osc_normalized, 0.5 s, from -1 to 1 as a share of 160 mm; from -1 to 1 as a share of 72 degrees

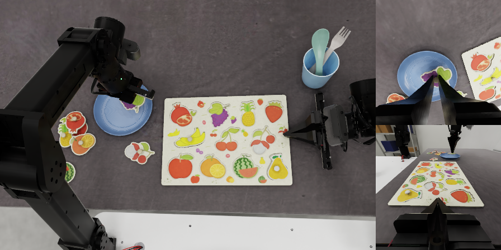R 266 -110 13, -3 93 -37, 100 3 0, 0. L 347 260 51, 2 -5 -100, -38 -92 4, 11. Camera -3 1 842, 33 14 -93, 4 -99 -13

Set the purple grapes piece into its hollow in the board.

[0.000, 0.000, 0.000, 0.003, 0.000, 0.000, 1.00, 0.003, -0.048, 0.060, 0.029, 0.012, -0.004, 1.00]
